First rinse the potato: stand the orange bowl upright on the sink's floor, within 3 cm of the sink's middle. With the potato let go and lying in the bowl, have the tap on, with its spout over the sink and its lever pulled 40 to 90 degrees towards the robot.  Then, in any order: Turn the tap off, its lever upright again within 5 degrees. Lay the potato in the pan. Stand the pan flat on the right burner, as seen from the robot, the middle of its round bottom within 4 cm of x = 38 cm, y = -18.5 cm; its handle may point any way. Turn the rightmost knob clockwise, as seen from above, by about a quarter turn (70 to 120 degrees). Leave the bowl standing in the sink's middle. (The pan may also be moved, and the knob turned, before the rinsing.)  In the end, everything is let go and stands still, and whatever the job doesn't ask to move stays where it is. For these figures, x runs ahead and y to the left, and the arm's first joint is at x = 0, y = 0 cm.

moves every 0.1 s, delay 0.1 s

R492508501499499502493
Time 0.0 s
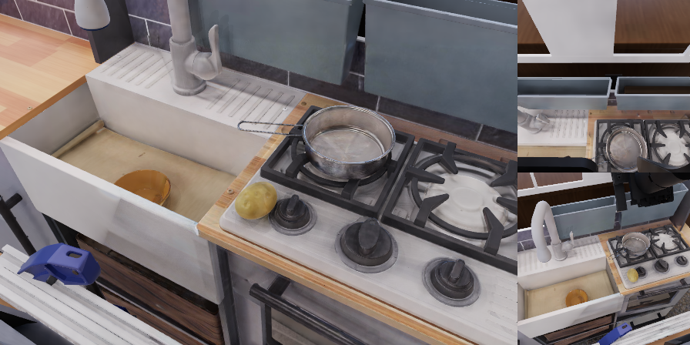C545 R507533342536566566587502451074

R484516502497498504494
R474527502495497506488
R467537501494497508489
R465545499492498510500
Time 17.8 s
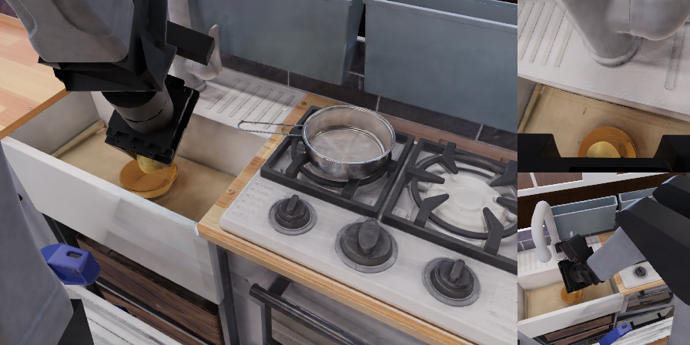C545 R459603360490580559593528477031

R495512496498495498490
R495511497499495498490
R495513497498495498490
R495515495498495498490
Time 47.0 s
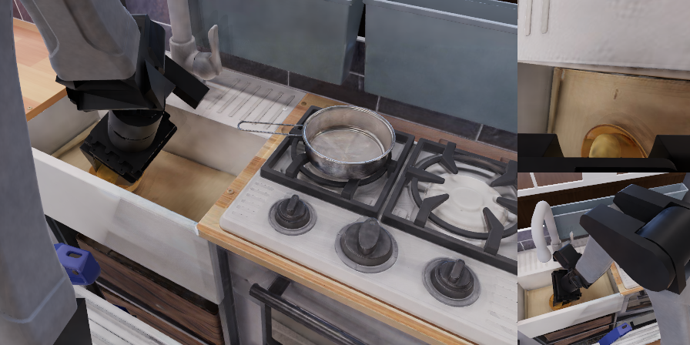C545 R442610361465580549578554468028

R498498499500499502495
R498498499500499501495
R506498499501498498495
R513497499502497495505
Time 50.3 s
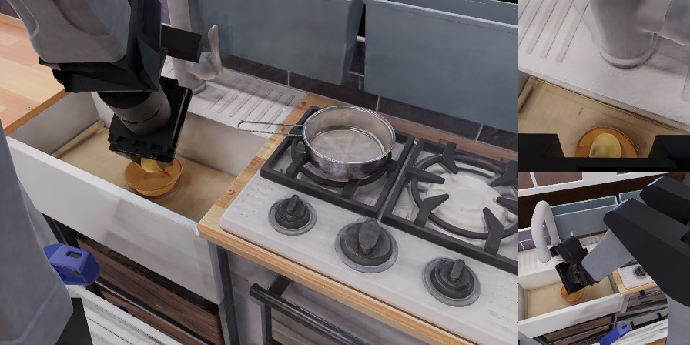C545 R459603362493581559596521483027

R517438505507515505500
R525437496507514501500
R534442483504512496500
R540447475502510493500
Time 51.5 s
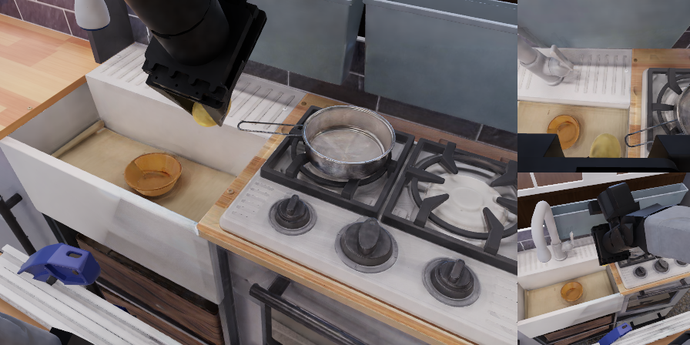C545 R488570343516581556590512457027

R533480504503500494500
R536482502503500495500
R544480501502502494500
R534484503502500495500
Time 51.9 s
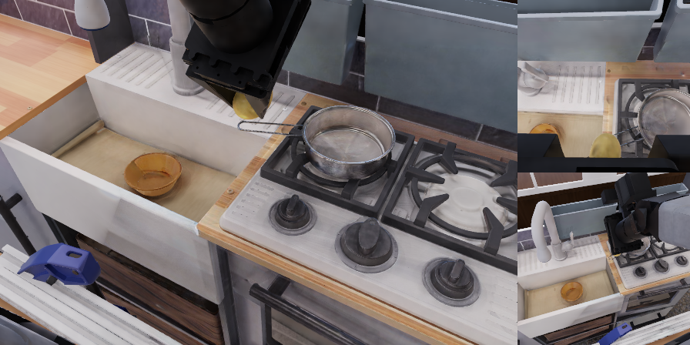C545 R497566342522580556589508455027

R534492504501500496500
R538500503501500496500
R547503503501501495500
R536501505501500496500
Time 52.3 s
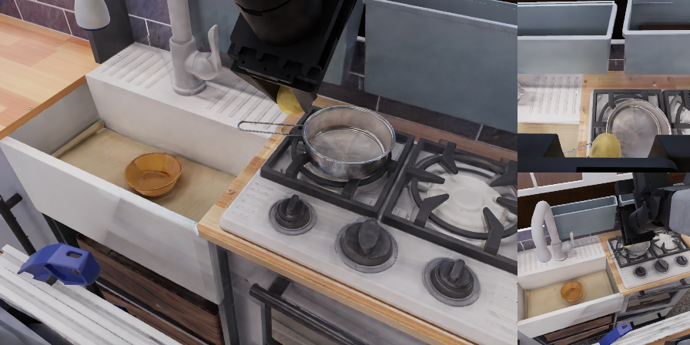C545 R508565340528578556587503451027

R527510508
R520515511
R518521509501499500500
R513524504
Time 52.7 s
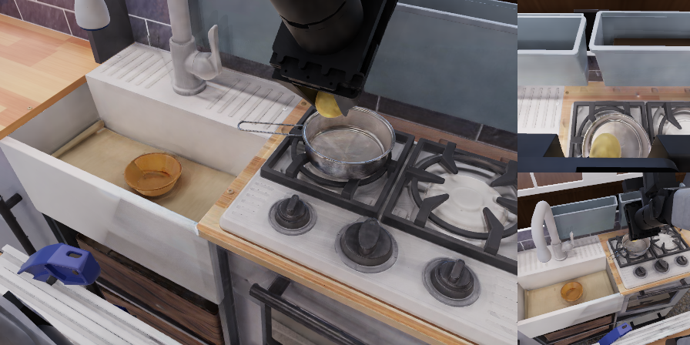C545 R517567342533575558587500451027

R509526501
R505524498497500503500
R503522499497500503500
R503521500498499502500
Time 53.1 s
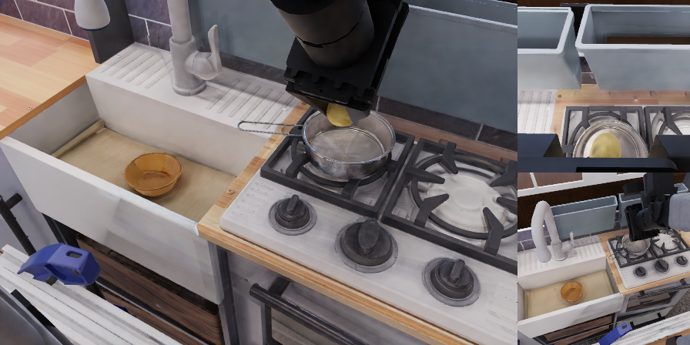C545 R519571343533574558587500451027

R503521500498499502500
R502523498497500503500
R502522499497500503500
R502521499498500503500
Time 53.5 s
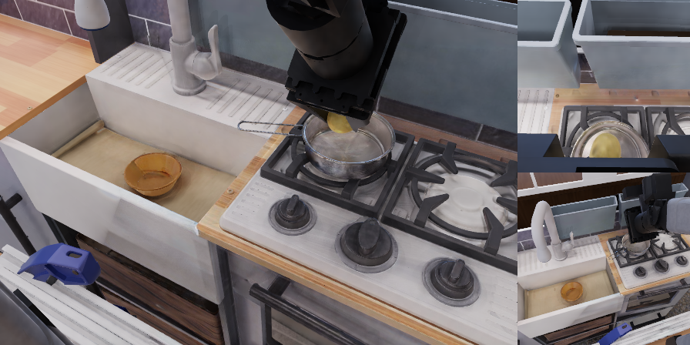C545 R520573343533574558587499451027

R501518499498500503500
R501516498498500503500
R501513499498500503500
R501513499498500503500
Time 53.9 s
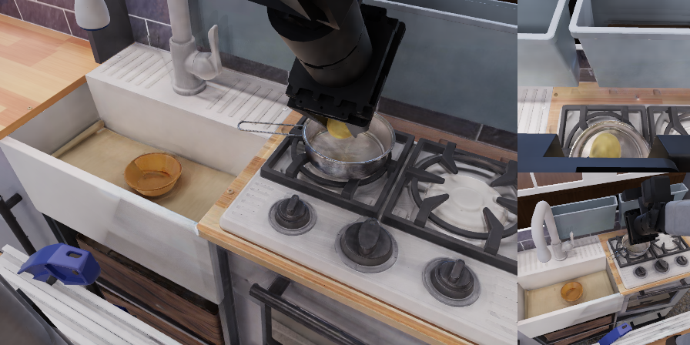C545 R520575343533574558587499451027

R501513498498500503500
R501513499498500503500
R501510499
R501505499
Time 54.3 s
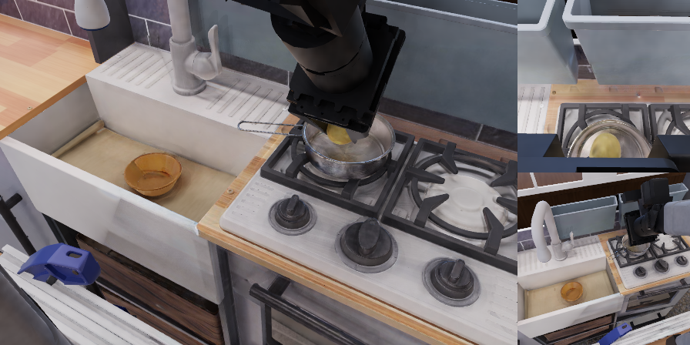C545 R520577343532576557587500451027

hold
hold
hold
hold
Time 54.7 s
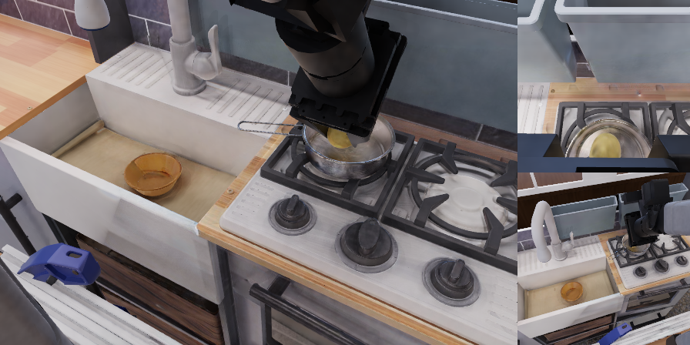C545 R520578343531576557587501451027

R500500500500500500521
R501500500500500500521
R500500500500500500513
hold
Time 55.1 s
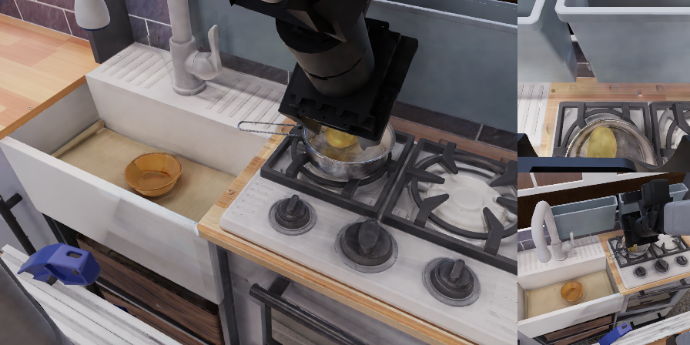C545 R520578343531576557587501451049

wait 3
R503482504502500498500
R506465507504500496500
R507450508505500496500
R510434512507500494500
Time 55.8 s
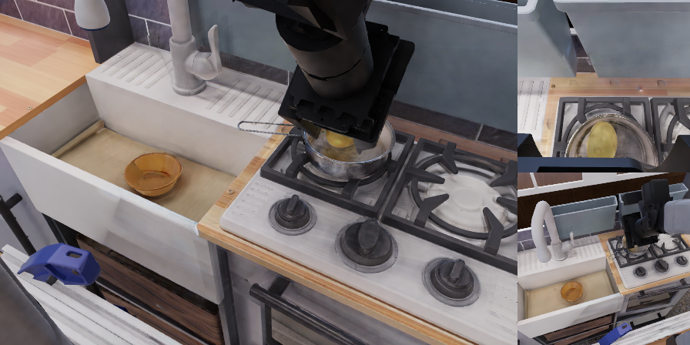C545 R519578342530578555587501451048

R511433510507500493500
R511441505506500494500
R518465492503500497487
R526483483502500498487
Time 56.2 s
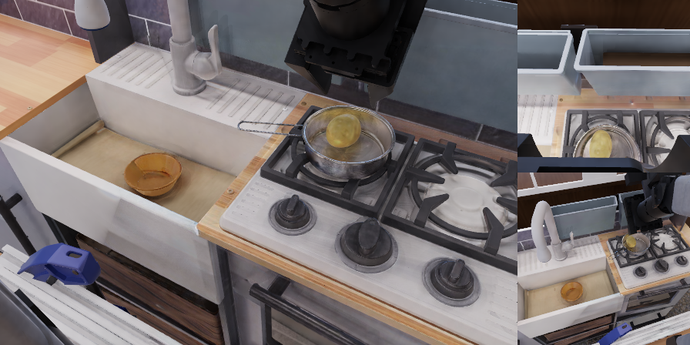C545 R522563342531576556587501451038

R528501482501500499490
R524512487
R513513495501497499500
R502522497499496501500
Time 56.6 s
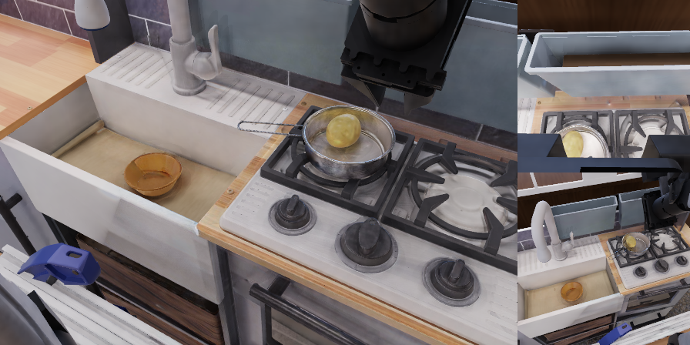C545 R531565337534575557586500448027

R497524500499497501500
R498524500
R497522499
R497517499
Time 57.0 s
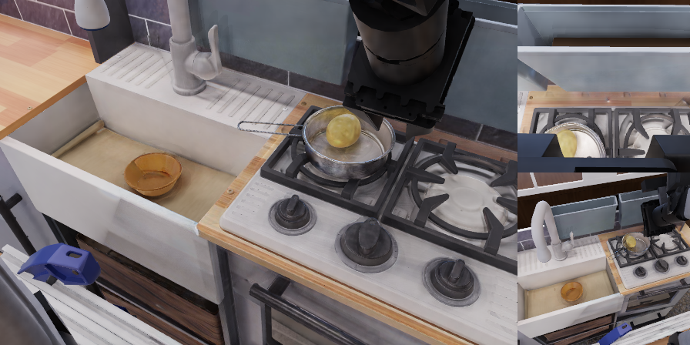C545 R531572337533575557587500450028

R498513500
R498511500
R498511500
R498511500
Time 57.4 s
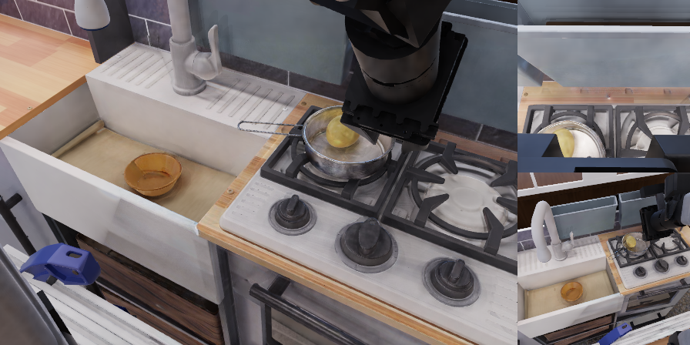C545 R531576337533575557587500451028

R498511500
R498509500
R498506500
R498503500
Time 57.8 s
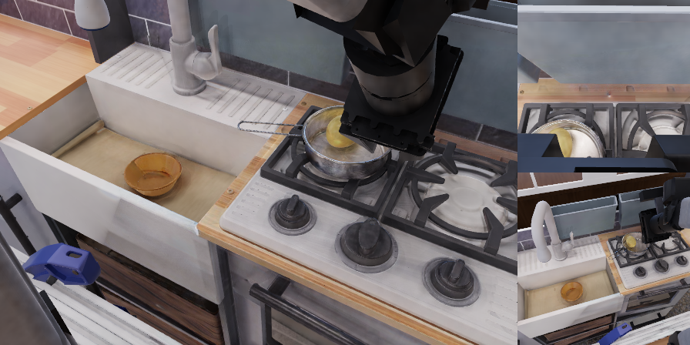C545 R531579337532575557587500451028

R498502500
R498502500
R498502500
hold
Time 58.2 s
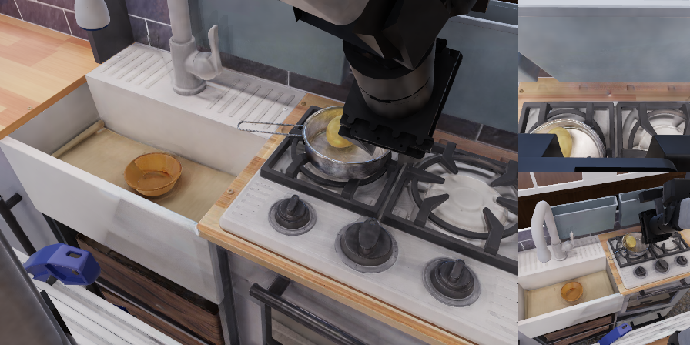C545 R531579337532576557587500451028

hold
hold
R499500501500500501472
R500500501500500501472
R500500500500500501486
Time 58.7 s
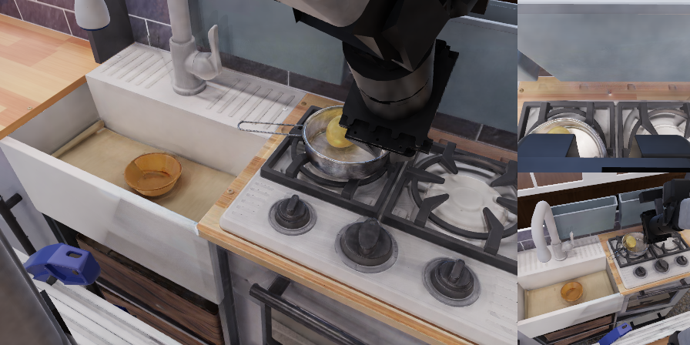C545 R531580337532576557587500451010

R500500500500500500495
R501500500499500500495
R501500500499500500495
R501487500
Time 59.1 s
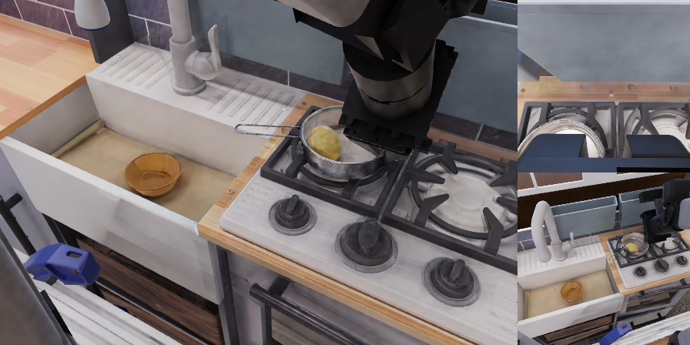C545 R531580337532576557587501451006

R501474500
R513460496
R527446495503500496495
R541452493506500493495
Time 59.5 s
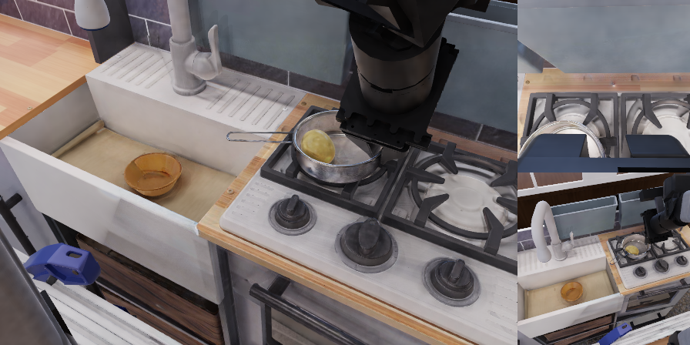C545 R530577334526581553587504451005

R548464491507499492496
R545480487505498495496
R529490492503497497496
R528492493502497497496
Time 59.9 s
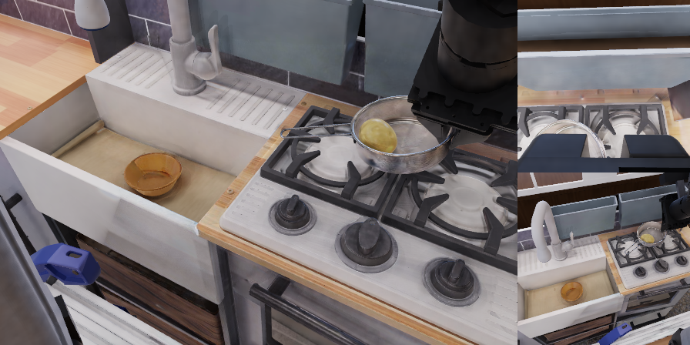C545 R543570329531578554586502448004

R533489492503497497496
R541488489503497496496
R533488491503498496496
R524495495503497496496
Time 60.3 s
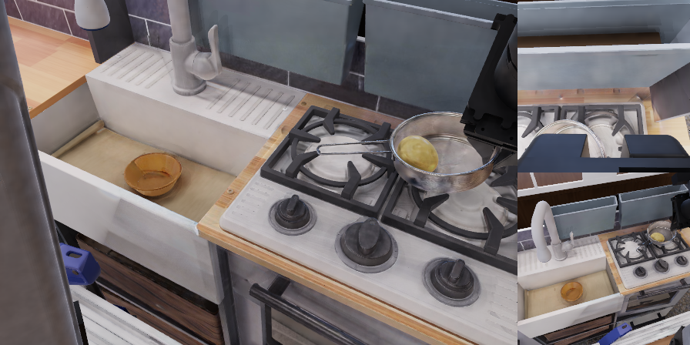C545 R554571323530578554586502448004

R518501499503497497496
R518505500503497497496
R520503499503499496496
R518499499503499496496
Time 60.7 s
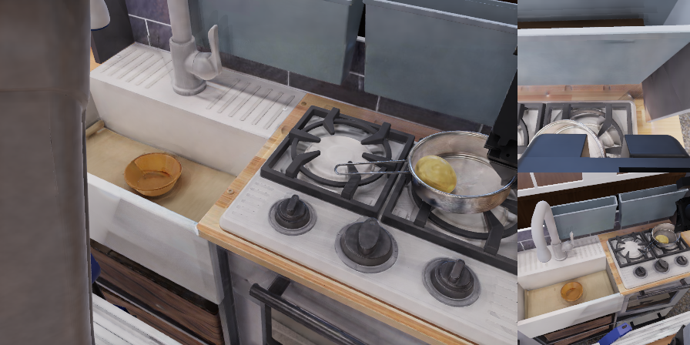C545 R556576322528578555587504450004

R515495500502499495496
R513497500501500496496
R512499500501500495496
R511502499501500496496
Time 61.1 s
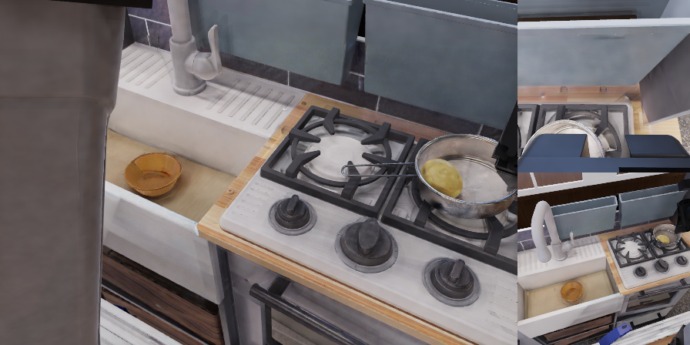C545 R558577323528577557587504451004

R509504498500500497496
R505507497
R505507497
R504506496
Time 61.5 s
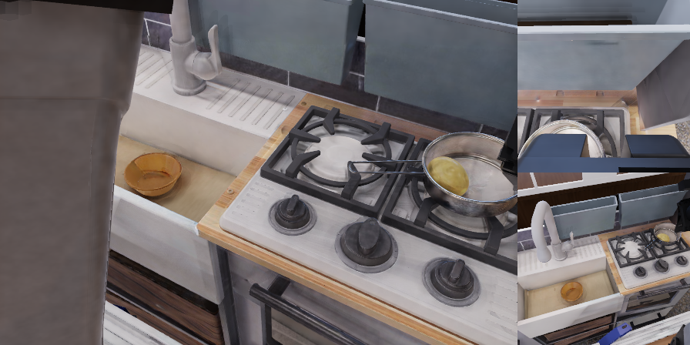C545 R560578323530576558587503452005

R503505495
R502505495
R502505495
R502505495
R501505495
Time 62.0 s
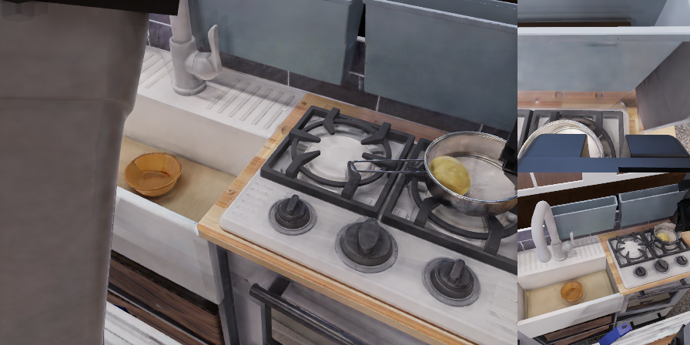C545 R561578324530575559588503452005

R501505495
R501504496
R500504497
R500503498
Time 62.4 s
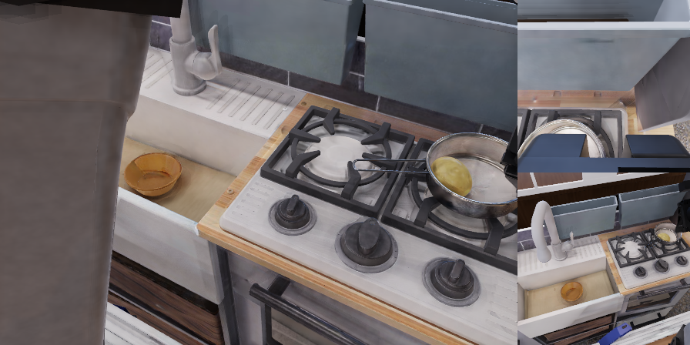C545 R561578323530575559588502452005

R499502498
R499502498
R499501499
hold
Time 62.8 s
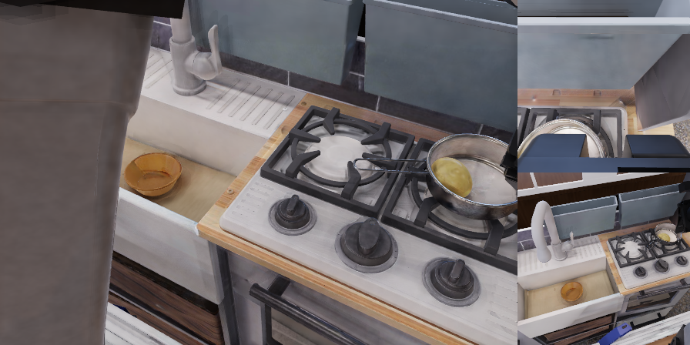C545 R561579323530575558588502452005

hold
R500501500500501500523
R500501500500501500523
R500500500500501500520
R501495504
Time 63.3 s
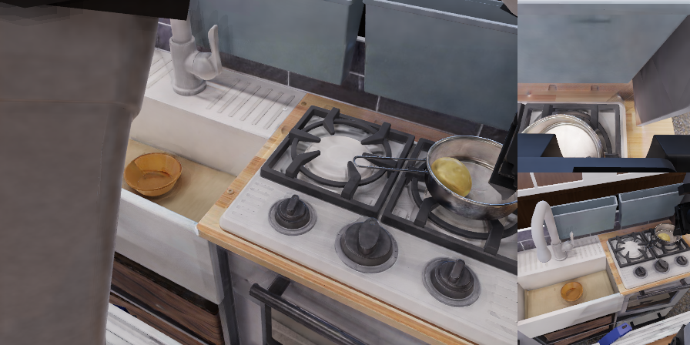C545 R561581321531577556587501451029

R500495504
R500495504
R505476506503500497500
R509457507504500495500
R510438507504500494500
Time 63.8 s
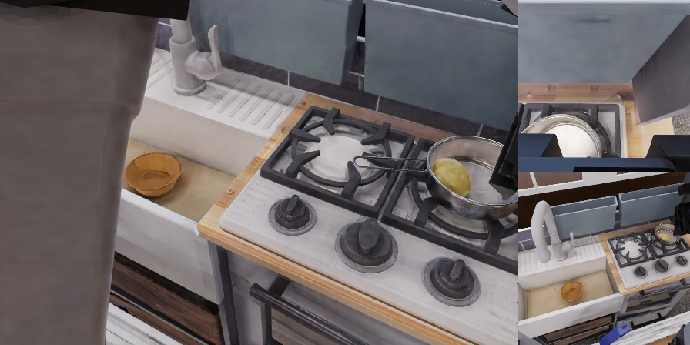C545 R560580321529578555587502451029

R514420509506500491500
R514428509506500489500
R508442504502500492500
R497458498497500498500
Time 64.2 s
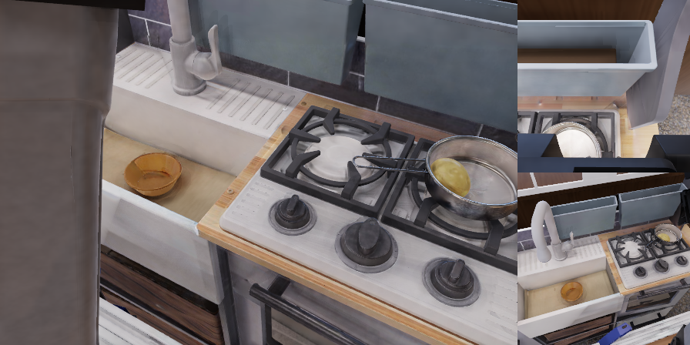C545 R562567322531577556587501451029

R489475491490500503507
R488483488486500503507
R486492487483499504508
R484500486481498506500
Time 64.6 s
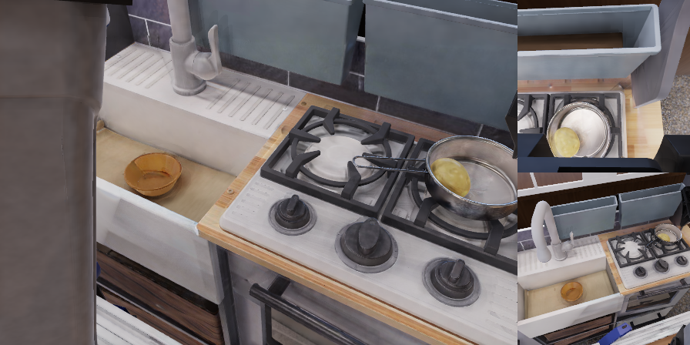C545 R555564317523586545586504449037

R485504484479498508508
R485506483479498508506
R487505483479498506507
R487504483479498506500
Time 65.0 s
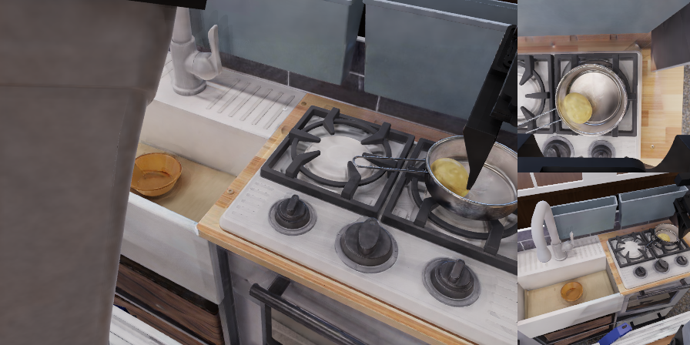C545 R546568310507597523586506450046

R490507485481498505506
R493511487483499504500
R497516492489500501500
R499518496494500499500
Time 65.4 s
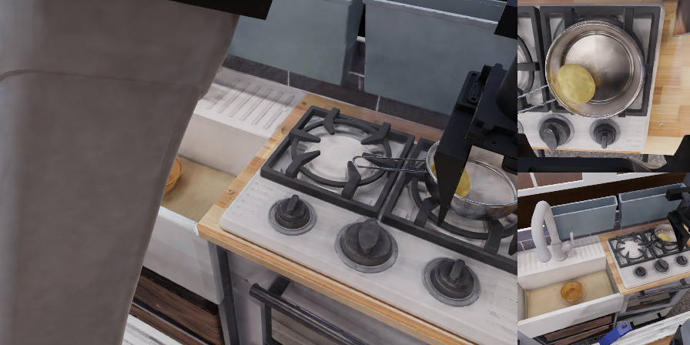C545 R541573304497600503587504451052

R497519497
R496518499
R496515500
R497509501
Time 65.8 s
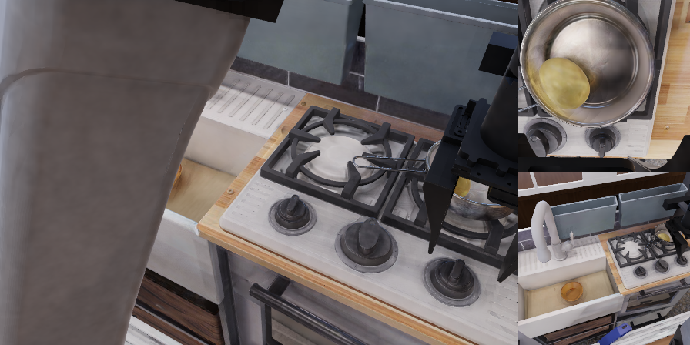C545 R540579302498600499587501451052

R499508502
R499508503
R499509503
R498509502
